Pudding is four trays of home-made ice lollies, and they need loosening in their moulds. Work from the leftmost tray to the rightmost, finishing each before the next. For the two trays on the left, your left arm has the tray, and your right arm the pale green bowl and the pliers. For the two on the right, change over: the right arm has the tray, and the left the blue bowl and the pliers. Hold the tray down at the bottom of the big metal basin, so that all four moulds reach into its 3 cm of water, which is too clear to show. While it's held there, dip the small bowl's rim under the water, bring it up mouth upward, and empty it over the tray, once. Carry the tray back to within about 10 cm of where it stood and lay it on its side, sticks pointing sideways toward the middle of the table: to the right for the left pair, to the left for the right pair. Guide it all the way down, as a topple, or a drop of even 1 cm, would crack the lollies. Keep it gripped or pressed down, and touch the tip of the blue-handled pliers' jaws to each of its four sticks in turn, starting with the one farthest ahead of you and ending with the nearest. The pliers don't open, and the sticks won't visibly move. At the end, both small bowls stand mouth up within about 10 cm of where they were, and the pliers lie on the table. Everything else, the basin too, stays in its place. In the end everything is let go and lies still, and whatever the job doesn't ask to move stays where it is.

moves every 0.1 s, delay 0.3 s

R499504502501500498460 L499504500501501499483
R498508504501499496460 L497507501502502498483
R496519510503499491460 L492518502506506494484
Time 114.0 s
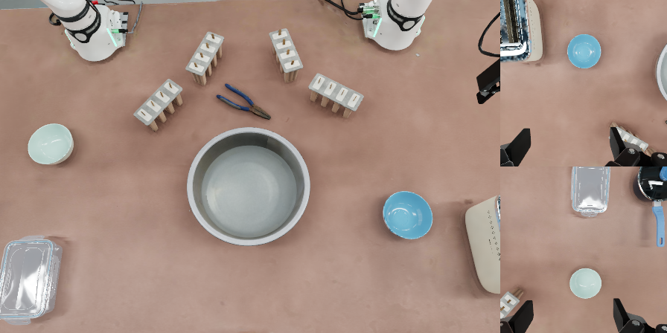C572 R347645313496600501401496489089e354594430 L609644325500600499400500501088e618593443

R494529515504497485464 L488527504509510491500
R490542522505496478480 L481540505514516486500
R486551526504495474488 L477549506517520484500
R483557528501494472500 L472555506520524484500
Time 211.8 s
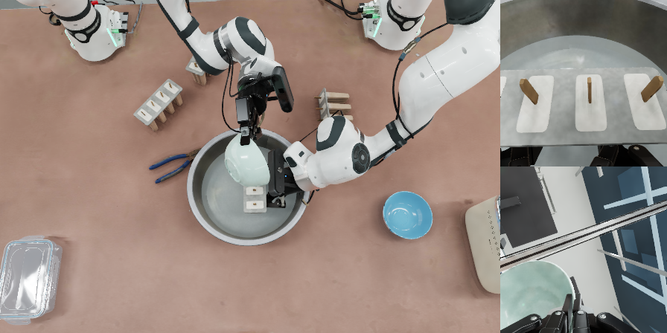C572 R492680318490468406471410533007e416624427 L498756314433574499499500600061e618649379

R480499490508501488493 L502507501
R469497485511502482493 L502507501
R456498477517504479493 L502503501
R447499472521505477493 L502500501
R443507468526507483493 L502490501
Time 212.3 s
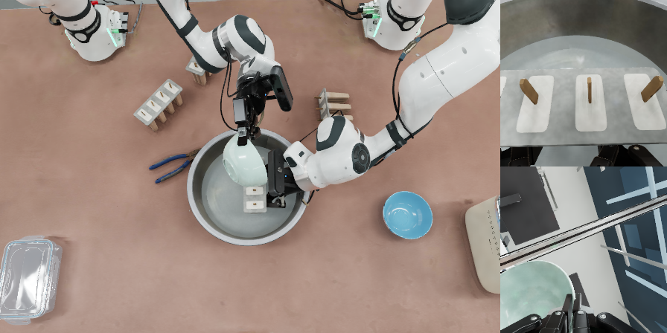C572 R489680317487473405467410530007e415622427 L498756314433574499499500600061e618649379

R441514468529508488493 L502480501
R438523469534508496493 L502465503501500498490
R437529470538507502493 L502450506501501497490
R433531473541505504493 L501437514501502493490
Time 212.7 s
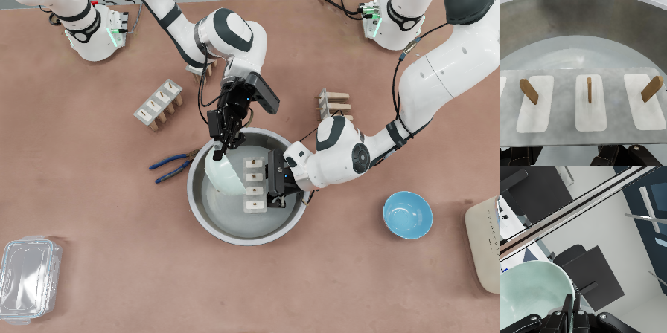C572 R475681308477499403452413512007e405613425 L498756314433574499499500600061e618649379

R429531476542503505493 L501429522502503490490
R425528483541500502493 L504427538504504483490
R423525489539498500493 L507430551505504478490
R423521498536496496493 L514436565507503471490
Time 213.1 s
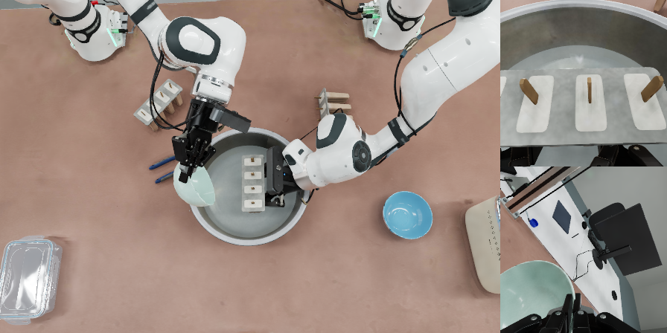C572 R454690299468537413453414480007e392607421 L497748314434575501501500600061e617644381

R423519505533495494493 L521442572507502466490
R425516512530494490493 L532453576507500462490
R426515516527494488493 L539462575506498460490
R427513520523494486493 L545475572504495460490
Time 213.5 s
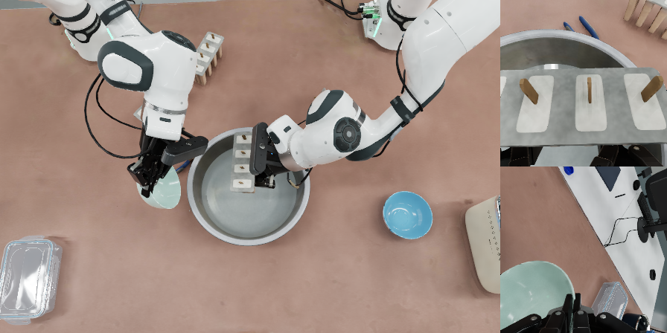C572 R428699295469574440453433442007e379602419 L494729330451586514509489599061e609626392

R428512523520494485493 L549485567503494460490
R429513526516495483493 L551494564500493461490
R430513528514495482493 L552500562499493462490
R431514529510497481493 L552505562496493464490
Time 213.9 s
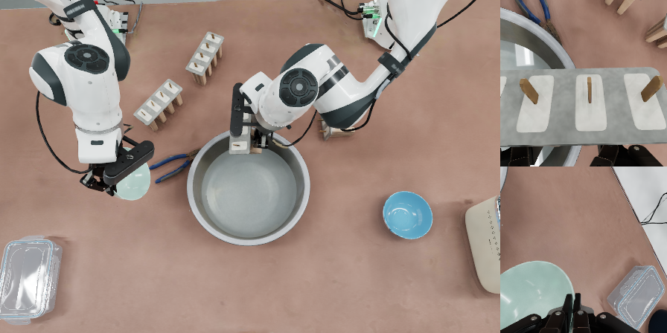C572 R408704299482590460449457425007e369598422 L498721352481595524505477597061e601615403

R432515529508498481493 L554507563494494464490
R434517530504500481493 L555511564490496466490
R436519530502502481493 L556514564488498468490
R438522530499504481493 L555518562485501472490
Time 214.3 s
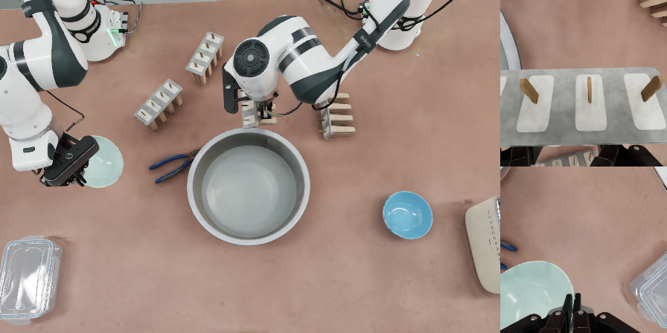C572 R386708306503597476446481418007e361595427 L507724375513594531493470595061e594612409

R440523529498505481493 L556521559483504474490
R442526528496507481493 L555523552482506479490
R443527527495508482493 L553523547481508482490
R446529527494510482493 L546520536482508487490
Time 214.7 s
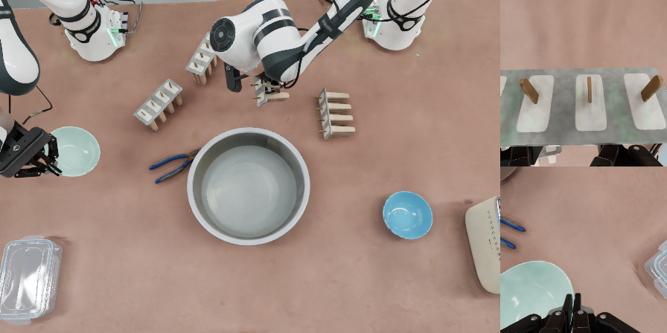C572 R364717317526594479440498420007e355594431 L517733401542587527486477596061e587612414

R449530525494510482493 L540517526483508490490
R452532523494510483493 L531509513485506494490
R453535519494510484493 L525504502487504496490e502489518
R456536517494510485493 L519498493489502498490
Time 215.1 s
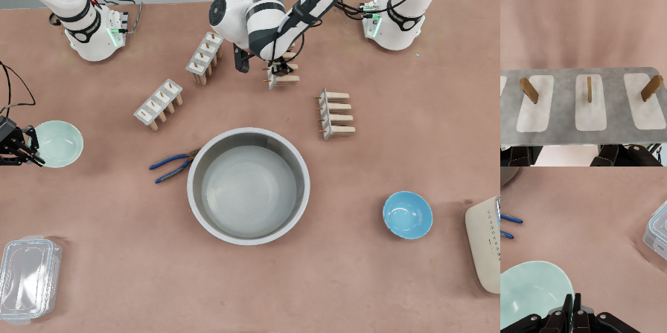C572 R349724325540587471433505426007e351594431 L526742418556582516491486599061e582612418

R458537516494509485493 L516494487490501498490
R463538513495508487493 L514492484490500499490
R467538511496507488493 L514491483490500499490
R474537505497504492493e479523454 L513491484490500499490
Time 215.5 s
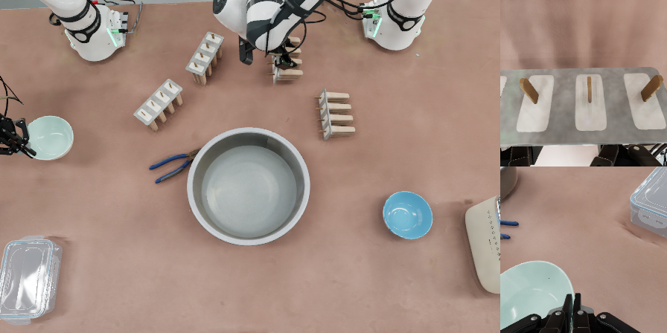C572 R335734335551575458426514435007e347596425 L530746424559580510496490599061e580612420

R480536499498502495493e481524456 L513490484490500499490
R486532493499500497493 L512490487492500499490
R491529489 L510490491494500499490
R494524488 L507492494496501500490
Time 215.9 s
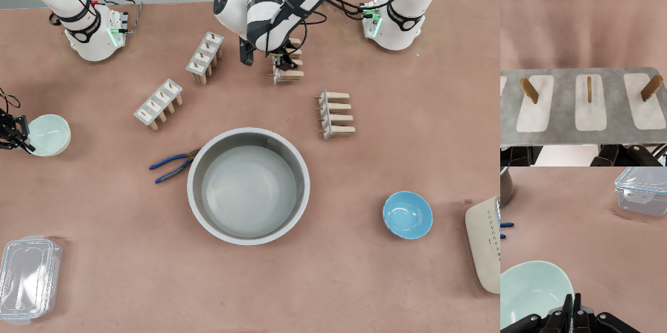C572 R329742340555568452423519440007e343599417 L531747423559580509495493600061e580612420

R495521488 L504495496
R495516489 L501498499
R494512490
R493509491 L498503502
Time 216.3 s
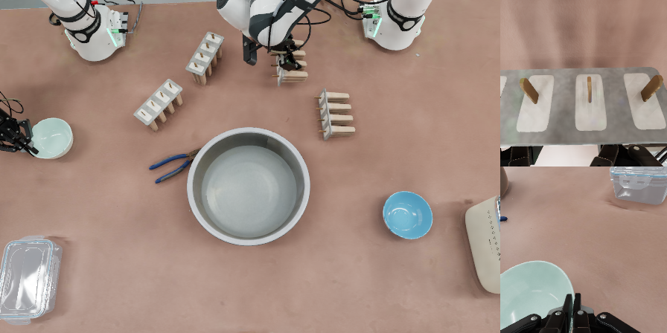C572 R327749340555568452423520440007e341603410 L533744420560580503496499600061e581610423

R493507491 L497503502
R494506491 L497503502
R494506491 L497503502
R495506492 L497503502
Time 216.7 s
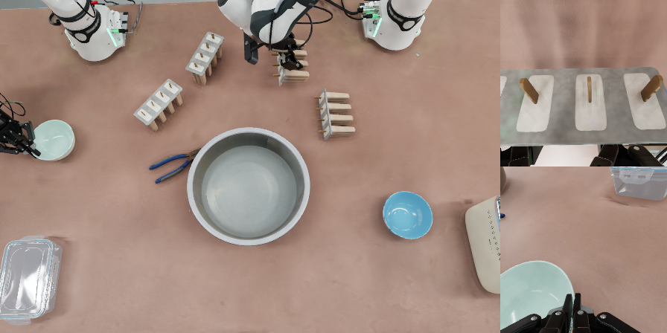C572 R327751340555568452423521440007e341605408 L534743420560580502496500600061e582608424

R495507493 L497503502
R496507496 L497503502
R498505498 L497502501
L497501500
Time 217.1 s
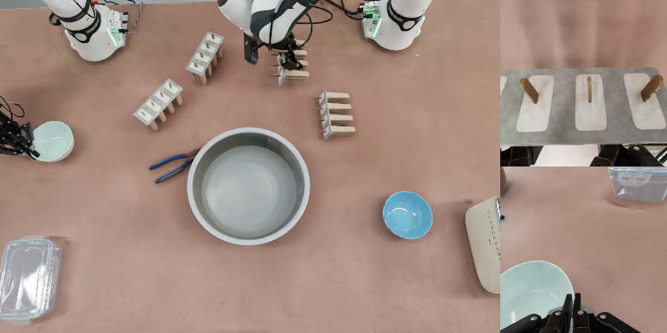C572 R327751339556567451423520439007e340605407 L534743420560580502496500600061e582609424

L497500499
L497499499
L498499499
hold
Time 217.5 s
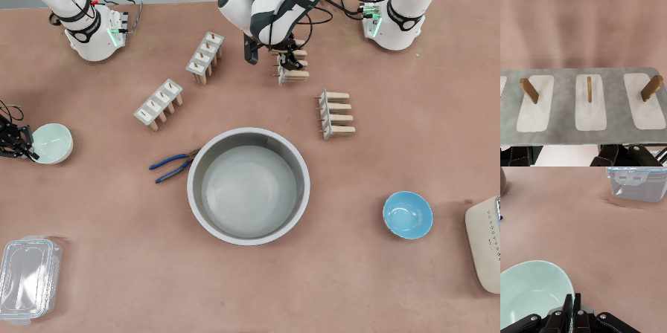C572 R326753338557566451424521439007e339607404 L534744421560580503496499600061e582609423

hold
hold
hold
R500500501500500501528 L502502500
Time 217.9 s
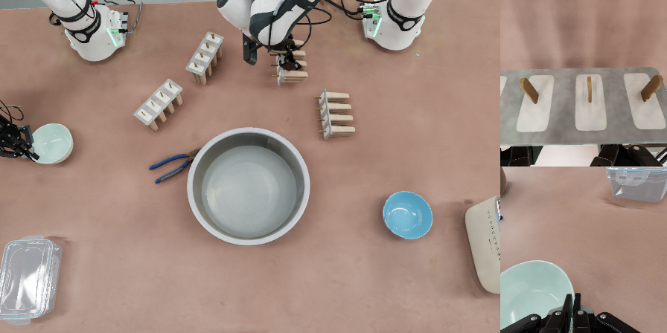C572 R326753338557566451424521439007e339607404 L533744420559580503496499600061e582609423

R500499501500500501528 L503504500
R500498501500500501528 L504510500
R501496501500501500516 L505515500
R500492502 L506521500
R499489503 L506525500
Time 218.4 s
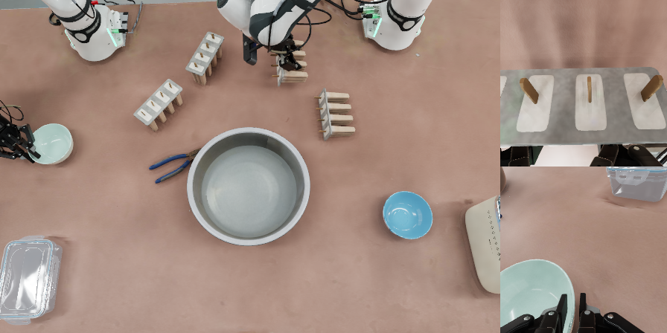C572 R326753338557567452424520439025e339607404 L533745420560580503496499600061e581610422

R496482506 L506525500
R493475509 L506523500
R490464514499499499500 L505519501498498502490
R489454518499498499500 L503515501498498504490
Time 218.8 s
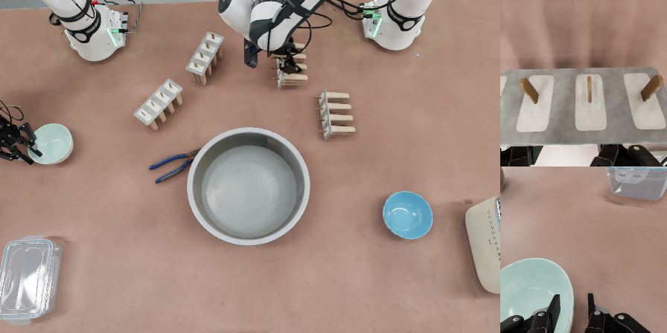C572 R325753338556567452423520439035e339607405 L534749420560580503498498600061e580612420

R501445518498492499540 L503510501497498508490
R513439516496486500540 L505507500497498511490
R535438509495477501540 L507503499497499515490
R552441503494470502535 L509500498497499518490
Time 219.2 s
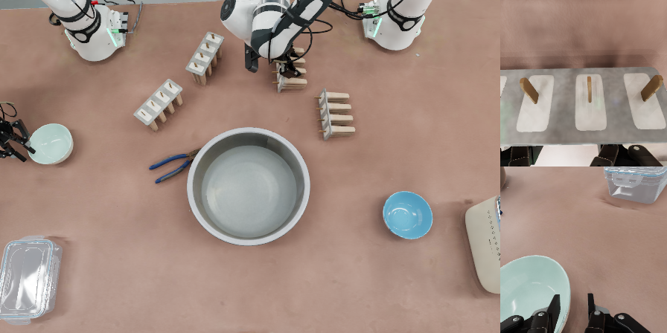C572 R321749339555568453424518437035e339605409 L534755421558581505497497600061e579614418

R570452494495466503522 L510501498497499521490
R582464487497464504509 L511501499497500522490
R588479483499464504500 L511501499498501522490
R588490481501466505500 L512501500498500522490
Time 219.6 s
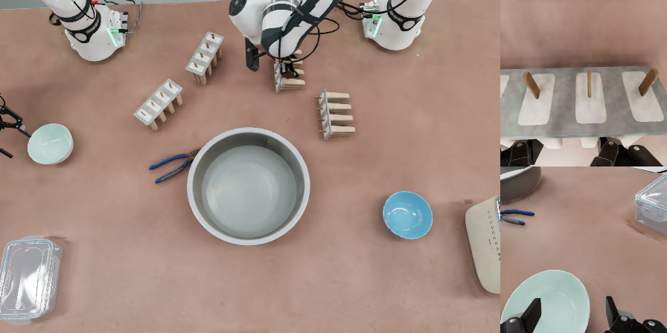C572 R328735340563568462441510420079e342599419 L532756421547588505495497600061e583611419

R585500483502469505500 L512501500499499522490
R581509484503471505500 L513501500499499521490
R577518487504473506500 L513501500499499519490
R575524487504474507500 L513501500499499517490
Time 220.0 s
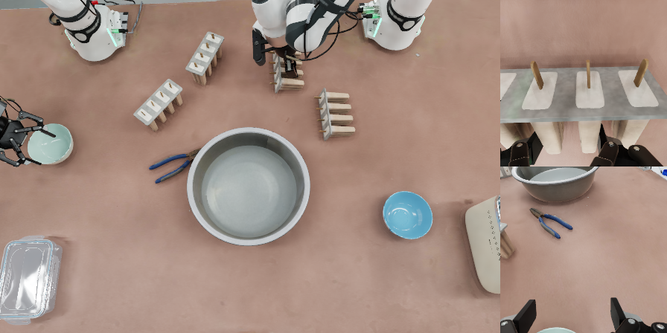C572 R360728333570570485477502403084e349598419 L531757420524597502497498600061e592603426

R574529489503474508500 L514501500499498514490
R574531490502473508500 L514501500499498512490
R571533492500473509500 L514501500500498510490
R567535493499472509500 L514502500499498508490
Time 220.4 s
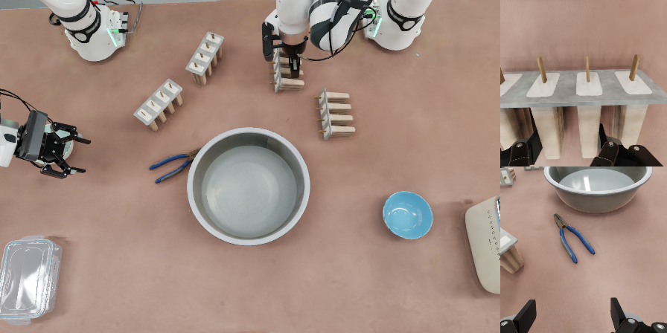C572 R387732330569573504504501400084e357601412 L530757420505600502497499600061e596600431

R555533495498475509500 L515503500499498505490
R545530495497477508500 L515504500499498503490
R527522495498483506500 L515505500
R513515496499487505500 L515505500
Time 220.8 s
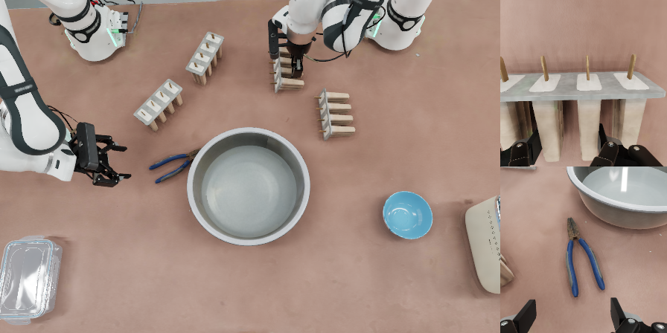C572 R409740329562577518528500404084e365606404 L530757420497600502497498600061e598599432

R500508496500492504500 L515505500
R493503497500496503500 L516505500
R491500498500497503500 L516505500
R491499499501498503500 L515505501
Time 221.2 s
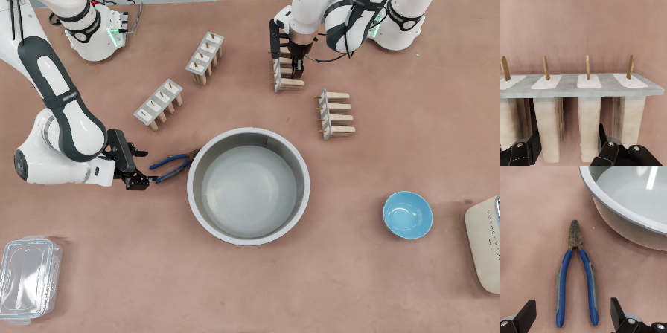C572 R421747329555580526544499410084e372612398 L529758420494600502497498600061e598599432

R491499499501498503500 L515505501
R491499500501498503500 L515505501
R492499500 L515505501
R494499500 L515505501
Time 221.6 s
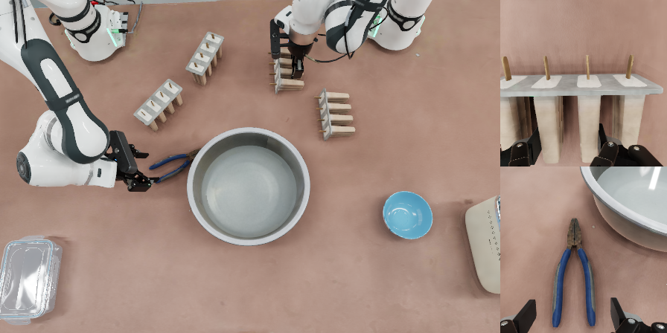C572 R421748329554580526545498411084e372613397 L529758420494600501498498600061e598599432

R496499501 L515505501
R499498502 L515505501
R500498502 L515505501
R501499501 L515505501
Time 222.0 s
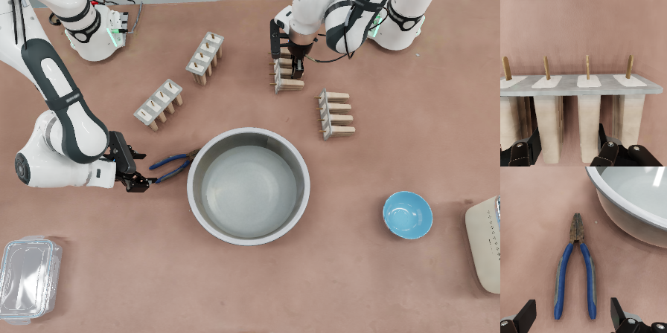C572 R419748328551582526547499412084e372613397 L529758420494600501498499600061e598599432

L515505501
L515505501
L515505501
L515505501
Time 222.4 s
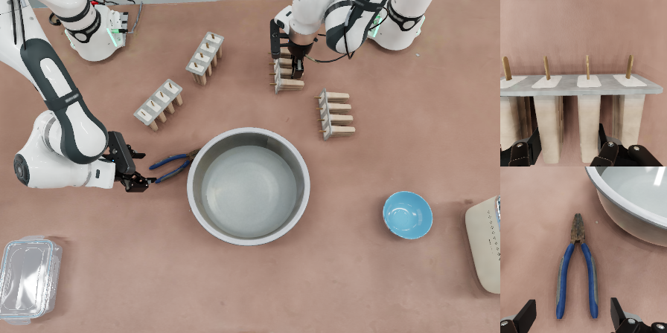C572 R419748328551581527547500412084e372613397 L529758420494600501498499600061e598599432

R502502501 L515505501
R503503502 L514505501
R508508504 L513504501
R513513506 L512504501
R519519509 L510504501500498499490
R524524510 L508504500
R525526508 L506504500500499500490
R524526507498502499500 L504503500
R519524504498503499500 L503503500
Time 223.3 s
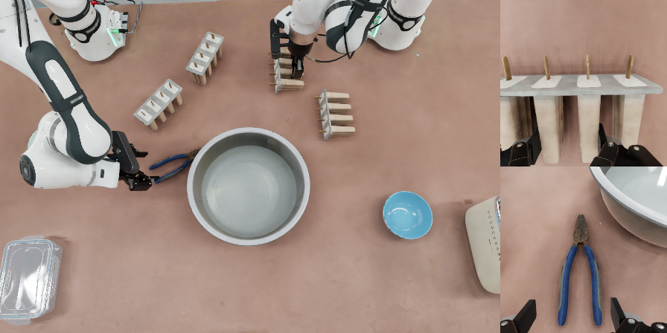C572 R421750331551581529548502412084e373614396 L529758420494600501498499600061e598599432

R515521502497503498500 L502503500
R512517499497502498500 L501503500500500500490
R510514498497502498500 L501503500
R509510497497501498500 L501503499
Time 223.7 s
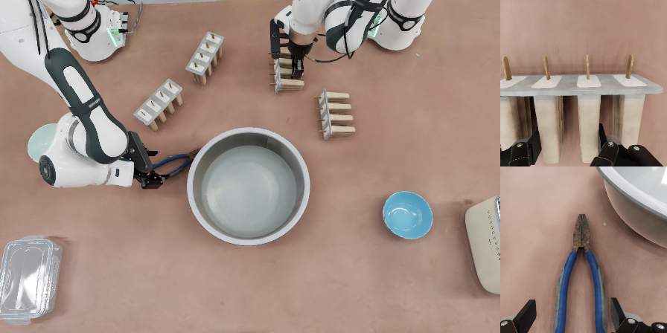C572 R426757334550581530548503412084e376616394 L529758420494600501498499600061e598599432

R508508496496501498500 L501503499
R508506495496501497500 L501503499
R508505496496501497500 L501503500
R508504496496501497500 L502503500
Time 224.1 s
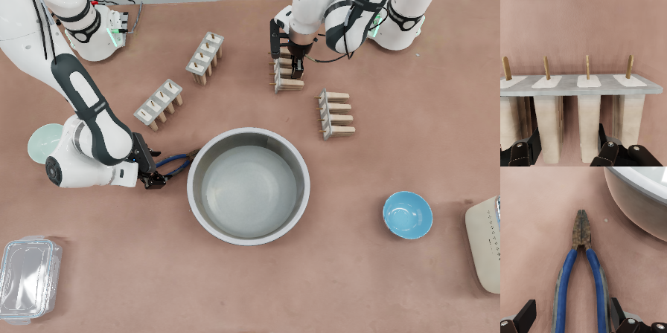C572 R427760335550581531547504412084e377618393 L529758420494600501499499600061e598599432

R507504496496501498500 L502503500
R507503496496501498500 L502503500
R507503496496501498500 L502503500
R506503498497501498500 L502503500
